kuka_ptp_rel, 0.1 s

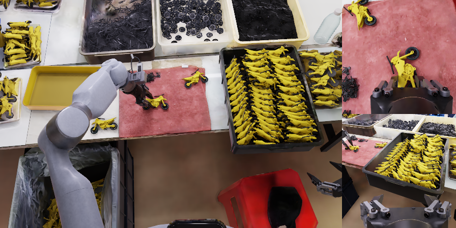R joints -132 50 108 122 50 -35 -55, 295 -447 207, 74 31 -59, 39 -92 0, 90. L joints 145 69 -74 -47 -62 -1 53, 667 123 22, 9 -40 -91, -99 3 -11, 37. Camera 21 28 1145, 46 1 -89, -2 -100 -2

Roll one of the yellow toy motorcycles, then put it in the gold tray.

L: PTP_REL {A1 -0.90, A2 -0.74, A3 0.03, A4 -1.75, A5 0.34, A6 0.28, A7 -0.83}
L: GRIP(0.0)
